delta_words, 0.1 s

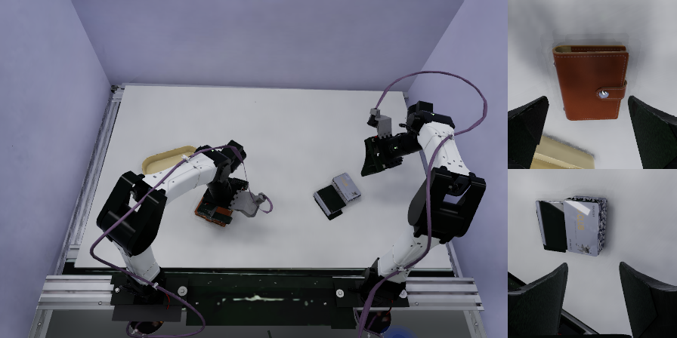R 381 839 504, -47 86 21, 82 34 46, 54. L -76 910 409, 17 98 -9, -39 -2 -92, 86. Camera 957, 3 86 51, 100 -4 0

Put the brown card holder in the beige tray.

R left 2 near 2 tipaway 0 open 1 L up 2 away 1 tipaway 0 open 1
